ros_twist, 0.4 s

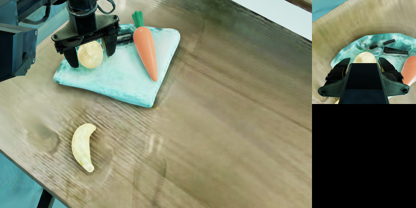R 369 194 34, 0 0 -100, 91 -42 0, 48. Camera 54 -207 595, 44 38 -81, 65 -76 0

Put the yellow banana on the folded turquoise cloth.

twist: {linear: {x: -0.052, y: -0.040, z: 0.091}, angular: {x: 0.00, y: 0.00, z: -0.12}}
gripper: {position: 0.049}
